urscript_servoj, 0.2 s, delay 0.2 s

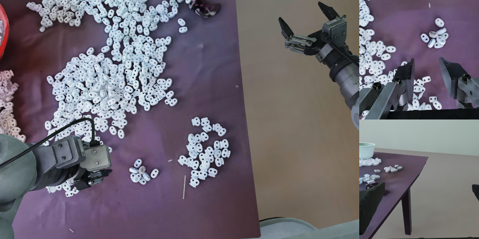R joints -77 78 31 115 10 -22 -7, 546 -190 156, 95 18 -24, 19 -98 1, 100. L joints 146 -6 -99 -120 -20 18 62, 301 305 130, 9 -34 -93, -100 -6 -8, 30. Camera 135 184 965, 26 -6 -96, -22 -97 0
servoj([-1.3376, 1.3599, 0.5394, 2.0140, 0.1758, -0.3791, -0.1210]) # right
rq_move(0) # right
servoj([2.5482, -0.1090, -1.7256, -2.0978, -0.3539, 0.3084, 1.0903]) # left
rq_move(180) # left

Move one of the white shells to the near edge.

servoj([2.6107, 0.2660, -1.6640, -2.0451, -0.2273, 0.3541, 1.1253]) # left
rq_move(181) # left
